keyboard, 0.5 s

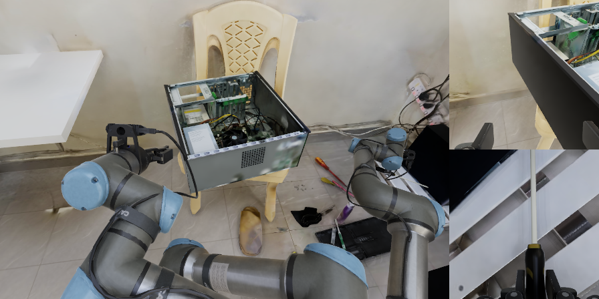R 902 1030 822, 37 93 3, -47 21 -85, 23. L -210 498 483, 8 54 84, 100 -2 -8, 88. Camera 1167, 0 72 69, 100 0 0

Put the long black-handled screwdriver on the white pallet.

R> s1 x23
